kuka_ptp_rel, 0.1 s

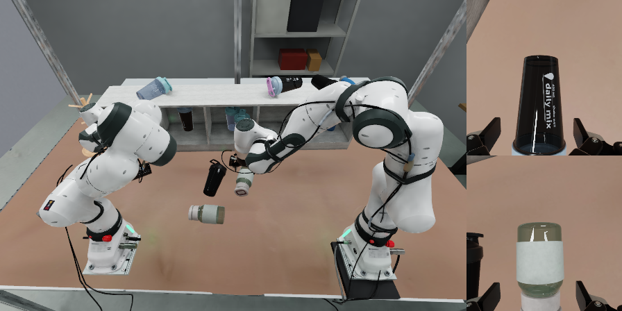R joints 85 17 -24 -126 -8 147 83, 299 -38 125, 20 -4 -98, -23 -97 0, 89. L joints -101 54 103 -159 -73 116 120, 356 572 125, 7 -12 -99, -87 -50 0, 87. Camera -441 -3 967, 71 2 -70, 2 -100 -1

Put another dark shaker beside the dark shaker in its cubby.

R: PTP_REL {A1 -0.40, A2 1.08, A3 0.26, A4 0.15, A5 0.40, A6 0.89, A7 -0.28}
L: PTP_REL {A1 1.09, A2 -0.28, A3 -2.06, A4 0.22, A5 -1.45, A6 0.81, A7 0.54}
L: GRIP(87.6)
